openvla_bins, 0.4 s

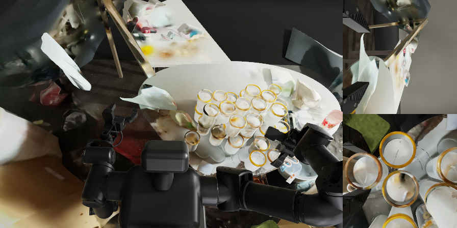R 525 222 1046, -2 54 84, 49 -73 47, 80. L -252 -52 1145, 17 -66 73, 98 15 -9, 108. Camera 1103, 1 -53 -85

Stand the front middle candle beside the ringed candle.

128 130 132 128 128 128 160 128 128 128 128 128 128 255
